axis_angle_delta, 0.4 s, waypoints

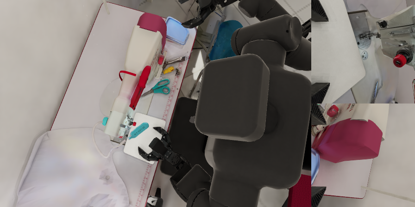R 266 -435 212, 75 31 -58, 37 -93 -2, 108. L 253 92 4, 72 -27 -64, -35 -94 0, 108. Camera 192 116 1019, 6 -19 -98, -96 -30 0

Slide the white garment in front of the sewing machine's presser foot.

left position: -0.3 0.0 1.5; rotation: 0.25 0.64 -0.72 0.6
